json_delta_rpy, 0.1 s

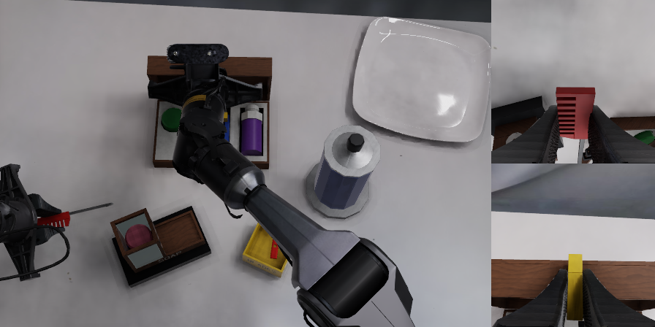R 503 62 165, 84 6 -54, 7 -100 0, 10. L 259 279 92, 30 -34 -89, 93 32 19, 22. Camera 8 -37 985, 38 3 -92, 8 -100 0

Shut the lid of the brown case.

{"right": {"position": {"x": -5.5, "y": -0.4, "z": -1.4}, "rotation": {"roll": -0.1, "pitch": 1.2, "yaw": 0.2}, "grip": 0.07}, "left": {"position": {"x": 12.7, "y": -4.3, "z": 2.5}, "rotation": {"roll": -0.1, "pitch": -0.2, "yaw": -1.5}, "grip": 0.00}}
